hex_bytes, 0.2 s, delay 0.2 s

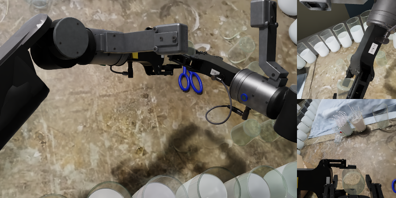R 204 649 367, -56 55 62, 82 49 30, 60. L 189 662 372, 81 50 30, 11 38 -92, 46. Camera 864, 19 91 37, 98 -21 0

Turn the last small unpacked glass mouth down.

800800800809803804B65800800800800800800FFF
